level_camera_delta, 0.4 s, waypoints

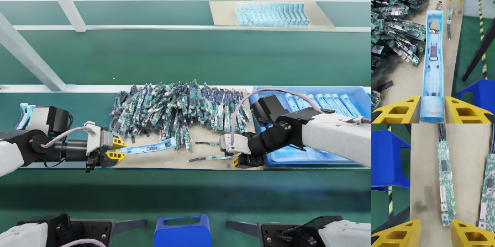R 157 518 163, -43 90 -4, 0 4 100, 26. L -187 453 162, 84 52 17, 20 0 -98, 20. Camera 559, 0 87 49, 100 1 0

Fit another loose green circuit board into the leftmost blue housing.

R486484511505499507501 L500500500500500500488
